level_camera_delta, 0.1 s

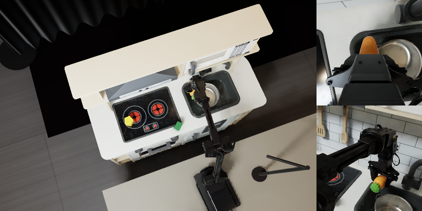R 153 1311 430, -4 98 18, 98 0 22, 36. Camera 1425, 0 97 26, 100 0 0

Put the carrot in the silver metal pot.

R537510497501502500464
